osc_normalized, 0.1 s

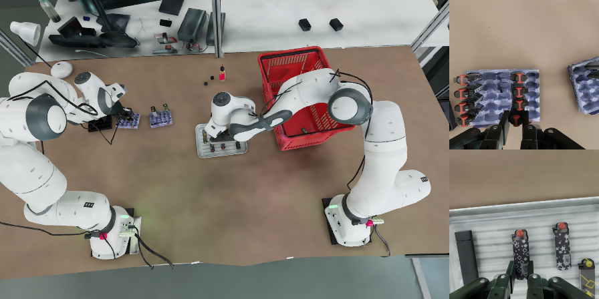R 387 13 30, -1 2 -100, -3 100 2, 19. L 518 507 67, 7 -11 -99, -11 -99 11, 20. Camera -175 15 1166, 41 -1 -91, -5 -100 -1

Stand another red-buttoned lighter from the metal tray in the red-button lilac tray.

[0.028, 0.089, 0.119, 0.096, 0.068, -0.135, 1.00, -0.001, -0.008, -0.005, 0.022, 0.006, -0.001, 1.00]
